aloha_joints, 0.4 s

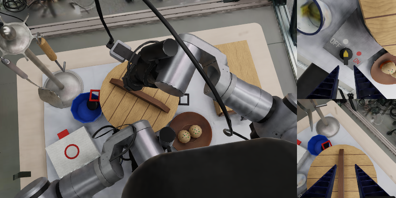R joints -48 -23 39 -97 -40 74 -85, 439 41 219, 36 47 -81, 79 -62 0, 44. L joints -27 17 -57 -111 26 104 -27, 180 13 100, -1 0 -100, 71 -70 0, 34. Camera 140 26 967, 26 -4 -96, -16 -99 0
[-0.479, 0.292, -0.986, -1.938, 0.456, 1.812, -0.472, 0.33, -0.842, -0.400, 0.686, -1.685, -0.696, 1.289, -1.477, 0.42]

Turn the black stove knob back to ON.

[-0.476, 0.293, -0.997, -1.907, 0.447, 1.780, -0.465, 0.33, -0.843, -0.398, 0.688, -1.682, -0.696, 1.290, -1.476, 0.44]
